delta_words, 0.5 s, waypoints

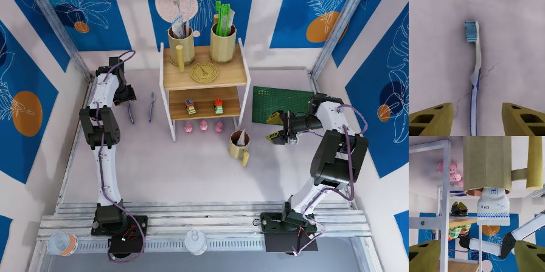R 242 784 479, -83 54 14, -17 -1 -99, 62. L -371 896 704, -8 97 23, 94 -1 35, 39. Camera 960, -1 87 50, 100 1 0

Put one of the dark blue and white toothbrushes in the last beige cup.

R close 1 L left 3 down 60 away 10 tipnear 2 close 1
